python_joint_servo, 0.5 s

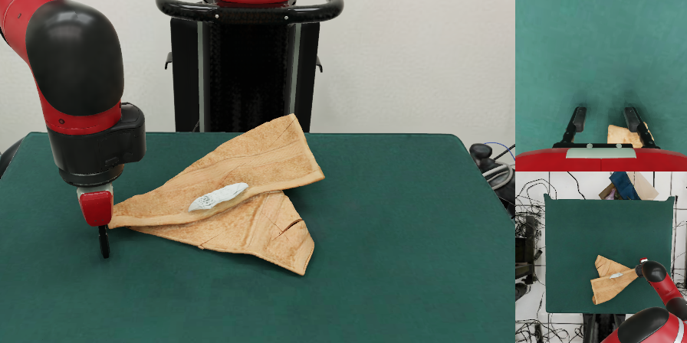R joints -32 -21 -5 101 22 12 119, 546 -211 17, 0 0 -100, -97 -24 0, 42. Camera 1126 -54 516, -82 6 -56, 5 100 3
arm.servo_j([-0.565, -0.365, -0.090, 1.756, 0.378, 0.205, 2.077])
arm.gripper.move(0.042)

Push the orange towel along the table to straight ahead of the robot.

arm.servo_j([-0.549, -0.375, -0.085, 1.785, 0.391, 0.185, 2.106])
